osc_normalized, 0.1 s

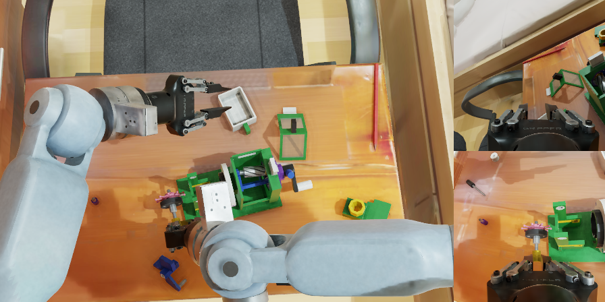R 318 70 46, 33 32 -89, 19 -95 -26, 14. L 505 -22 134, 32 -74 -60, -85 5 -52, 29. Camera 102 -2 1099, 31 -2 -95, -5 -100 0

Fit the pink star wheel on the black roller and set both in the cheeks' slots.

[0.003, -0.021, 0.002, 0.000, 0.000, 0.000, 1.00, 0.000, 0.000, 0.000, 0.000, 0.000, 0.000, 0.42]
